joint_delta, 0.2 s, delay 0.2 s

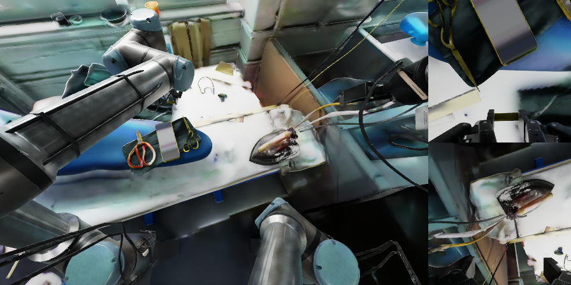R joints 45 -126 111 -95 -71 -42, 373 -372 402, 45 0 -89, 0 100 0, 87. L joints 64 -77 95 -108 -90 -18, 571 176 190, 0 0 -100, 14 99 0, 35. Camera 73 -1 751, 47 0 -88, -1 -100 -1

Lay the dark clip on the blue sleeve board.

R500500500500500500501 L648374671453502650465
